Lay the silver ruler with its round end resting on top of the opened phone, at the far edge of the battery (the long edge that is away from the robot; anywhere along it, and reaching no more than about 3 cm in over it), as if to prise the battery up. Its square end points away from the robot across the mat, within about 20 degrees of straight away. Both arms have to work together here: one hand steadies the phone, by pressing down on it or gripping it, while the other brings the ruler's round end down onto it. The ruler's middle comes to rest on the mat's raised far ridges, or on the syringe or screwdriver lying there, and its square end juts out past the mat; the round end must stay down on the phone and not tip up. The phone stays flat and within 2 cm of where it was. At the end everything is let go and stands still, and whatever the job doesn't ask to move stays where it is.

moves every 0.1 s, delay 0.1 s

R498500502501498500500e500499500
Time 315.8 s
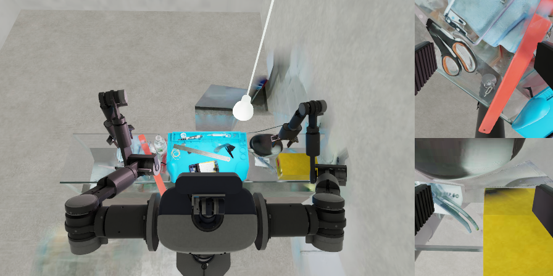C563 R606810392497600494600503500074e632776339 L400796390500600491573506568075e422770349

R489500509504494500500e501498502
R479500518507488501500e503496503
R467500523510482501500e504493504
R456501524513477502500e506492504
R445501522514473503500e508490504
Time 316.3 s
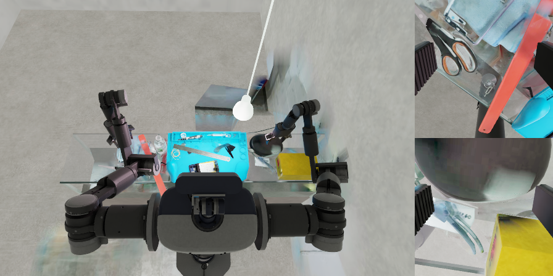C563 R596811401495600506598504521074e634774340 L400796390500600491573506568075e422770349

R436501514513472504500e510488505
R428502504513470506500e511487505
R425503492511469507500e512486504
R425505478509470508500e513485505
R428506466507471509500e514484504
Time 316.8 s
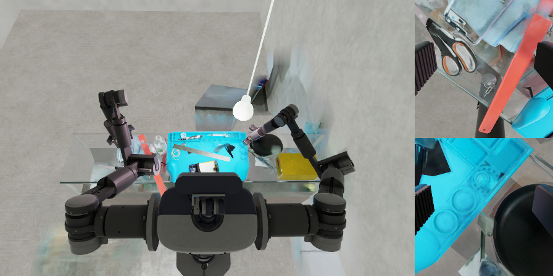C563 R559813404474594522572504569074e639768342 L400796390500600491573506568075e422770349

R436508455504474509500e514485503
R445507450502477509500e513485503
R455506449501480509500e513486502
R466506452500484508500e512487501
R475505458499488507500e509489501
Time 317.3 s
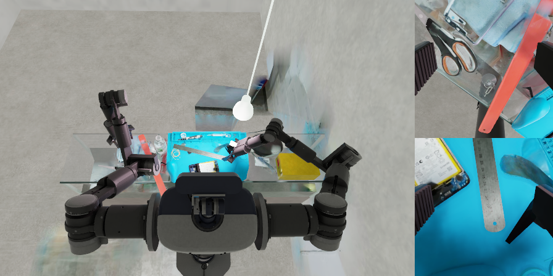C563 R529815382449585512536508593074e646761343 L400796390500600491573506568075e422770349

R484503467498492505500e506491502
R492502480498495502500e503495502
R497501491e500498502
R498500497
R499500498
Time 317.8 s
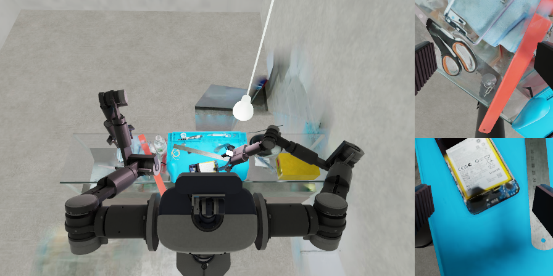C563 R523816371443582505525512596074e649758343 L400796390500600491573506568075e422770349

R499500498
R499500498
R499500498
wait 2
L501500502e500500500
L505499508501501501500e501499501
L511498516503501502500e502498502
L519497524504502502500e502497503
L526497529505503502500e503496504
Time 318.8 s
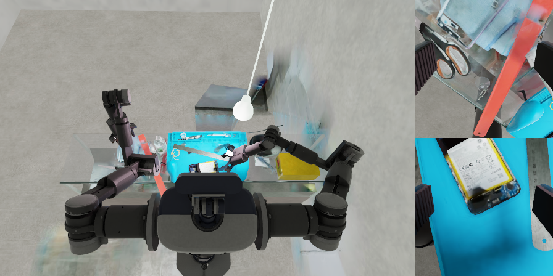C563 R523816370443582505525512596074e649758343 L403796394499600493573506568075e422770350

L534496533506503502500e504495504
L543496534507503502500e505494505
L551496534507504501500e506493506
L559498531506504500500e507492506
L566499525505503499500e507491507
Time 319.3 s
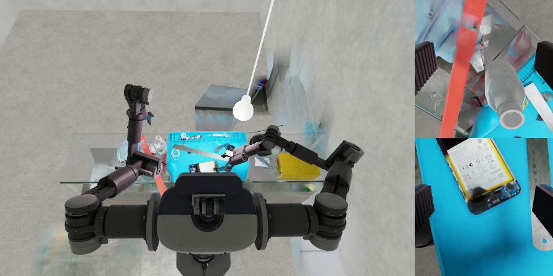C563 R523816370443582505525512596074e648758343 L425794412497600505576499565075e425767352

L571502518505502499500e508491506
L574505511504502498500e509491506
L576509502502502498500e509490506
L574513493500500498500e510490506
L570516485499499498500e510490505
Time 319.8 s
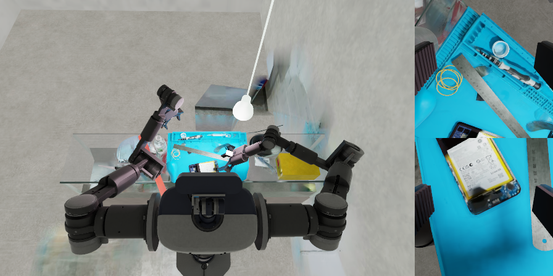C563 R523816370443582505525512596074e648758343 L463797419501599512576492564075e429762355

L565519479498498498500e510490505
L558522474497497499500e510490504
L550523471496496500500e510491503
L543523470495496500500e510491503
L535522471496495501500e509492502
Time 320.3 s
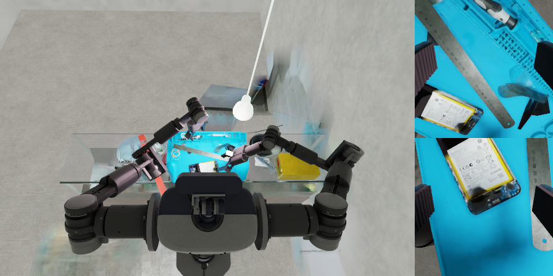C563 R523816370443582505525512596074e648758343 L495808406504600506571493570075e433758357

L527521473496495502500e508493502
L521519476496496501500e507495501
L515515480497496501500e505496501
L510512485498497501500e503497501
L505507492e502498500
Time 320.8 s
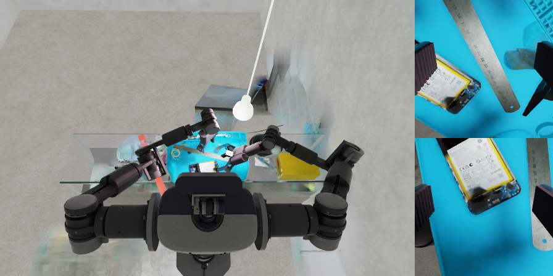C563 R523816370443582505525512596074e648758343 L507817394503600499564499576075e437755358

L501502498e501499500
hold
hold
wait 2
R497503499503497500460 L500504499500491501469
R494506499505494500460 L500507498500484501469
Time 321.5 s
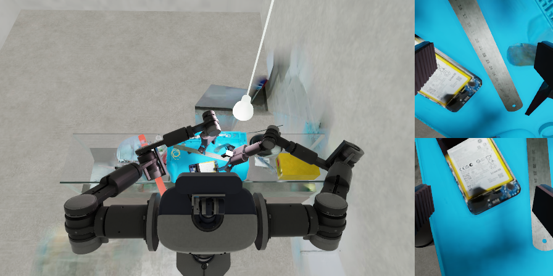C563 R522816370443582505524511596070e648758343 L508818393502600500562499579071e437755358

R494508499504494499460 L501508497500484501477
R494508499504495499460e497494506 L500509497500485501500
R494508499503495500473e499493506 L500509497500488500505
R496508500503495499488 L500509497500489500500
R497508500503497500500 L500509498499490501500
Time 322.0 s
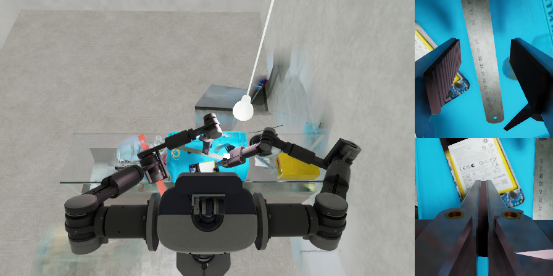C563 R519820370443582505514504599000e647757345 L508822392500600501538499592041e439758355

R496507499503497500500 L500509498499492501500
R498509498501497499500e499495504 L499508499500494500500
R498508499501498500500e500493505 L500508499500495500500
R500504501 L500506499
R501504500 L500505499
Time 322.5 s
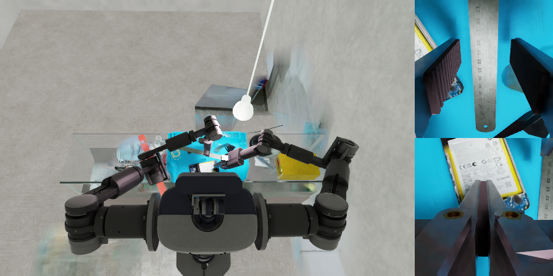C563 R518824369443582505510500600000e646756346 L508826391500600500526500597041e439759354

R500505500 L500505500500499500500
R500506500500499500500 L500505500
R500505499e500493505 L500505500
R500505500e501491506 L500505500
R501504501 L500505500
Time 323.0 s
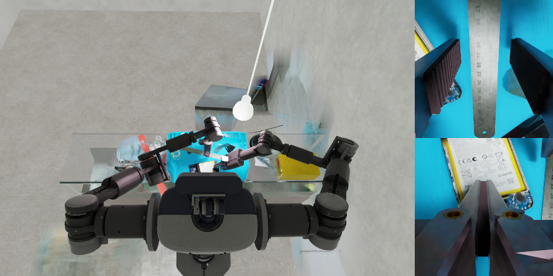C563 R518826370443582505509500600000e646756346 L508829391500600500525500597041e439760354

R501504500 L499504500
R500502500 L499502500
R500502500 L500502500
R500503500e500493505 L500503500
R500503500e500492505 L500503500
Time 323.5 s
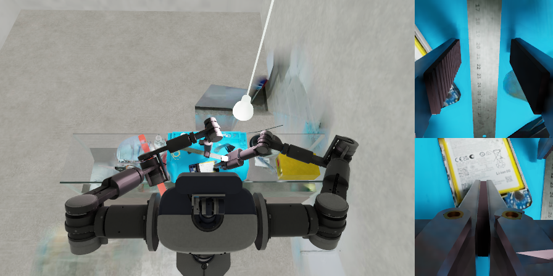C563 R518828370443582505509500600000e646754347 L509830391500600500525500597041e439761353

R501502501 L500503500
R500502500 L500503500
R500502500 L500502500
L500502500
R501502500e500493505
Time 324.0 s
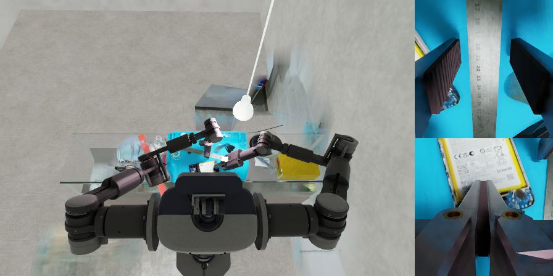C563 R518829370443582505509500600000e646753348 L509831391500600500525500597041e439761353

R501503500e500491505 L500501500
R502503501 L499502500
R501502500 L499502500
R502503499 L500502500
R502503499 L501502500
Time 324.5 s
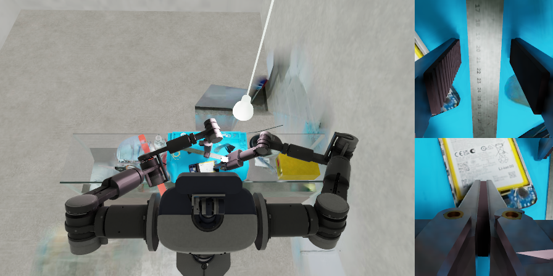C563 R518829370442581505509500600000e647751349 L508832391500600500525500597041e439761353

R501502500e500493504
Re499493504
R502502500
hold
hold
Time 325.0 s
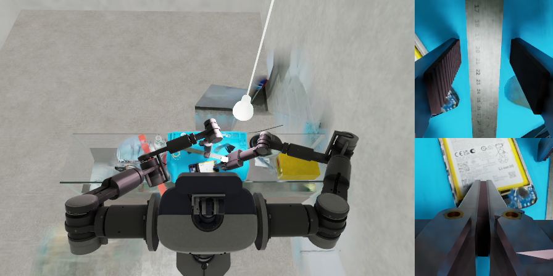C563 R518829370442581505509500600000e647749350 L508833391500600500525500597041e439761353

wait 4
L500499500500499500473
L500498500500499500473
L500499500500500500482
L500500500500500500488
L499500500500500500488
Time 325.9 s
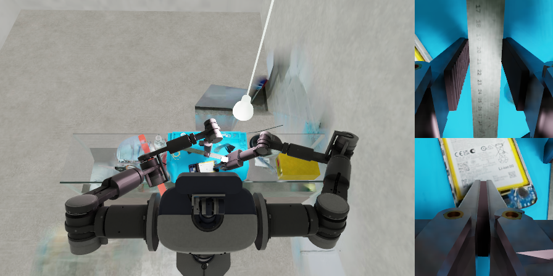C563 R518829370442581505509500600000e647749350 L508833391500600500524500597027e439761353

L500499500500500500488
L500491500501500501490
L500482500501500502490
L501476500501507502490
L500473502501514503490
L500483503501509502490
L499493504
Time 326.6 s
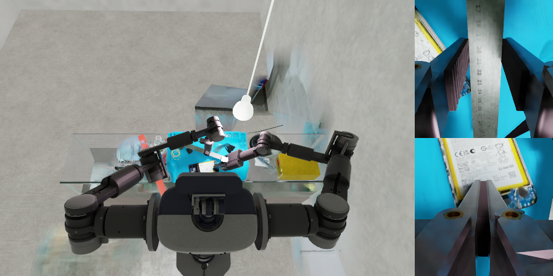C563 R518829370442581505509500600000e647749350 L508824391496600500535501594027e440756356

L500498502
L500500500
hold
L499500504500505500490
L499500508500509500490
L498500512500513500490
L498500514500516500490e501497501
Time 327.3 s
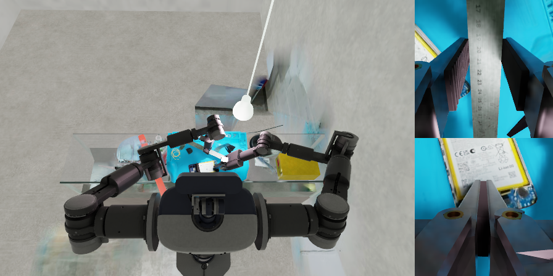C563 R518829370442581505509500600000e647749350 L508823393496600501545501589027e440753358

L498500514501517500490e501498500
L499500512500517500490
L498499512500516500490
L498499512500516500490
L498500511500517500490e501500500
